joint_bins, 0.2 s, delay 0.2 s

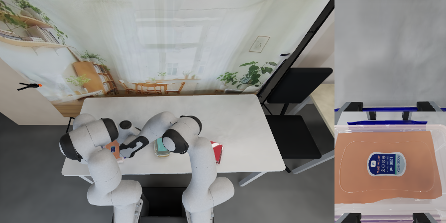R joints 19 37 35 -118 -18 159 8, 343 305 103, -6 30 -95, 98 18 -1, 49. L joints 3 16 32 -149 -41 153 18, 315 470 68, 3 -18 -98, 98 17 -1, 50. Camera -148 -40 1255, 57 2 -82, 2 -100 -1

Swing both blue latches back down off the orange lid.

126 127 128 125 129 131 127 165 127 127 128 128 129 128 127 163
